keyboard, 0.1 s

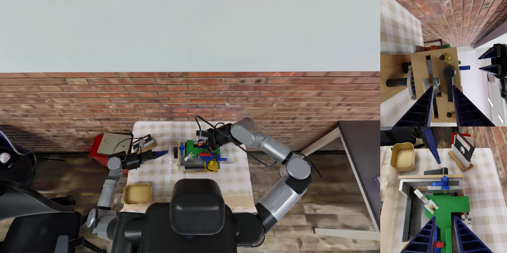R 46 975 380, -70 71 1, -1 -2 100, 29. L -137 1063 366, 91 15 38, 20 -98 -10, 29. Camera 1296, 0 89 45, 100 0 0

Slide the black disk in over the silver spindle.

R> d3 r1 L> a2 w1
